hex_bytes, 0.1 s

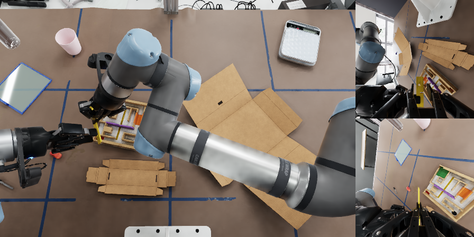R -231 622 227, -54 82 -20, 77 57 28, 4. L -237 619 176, 77 58 28, -54 82 -20, 41. Camera 792, 1 94 35, 100 -1 0

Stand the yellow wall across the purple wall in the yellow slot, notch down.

85188C83670884B8E8FF07CC8FC7167397B27656DD
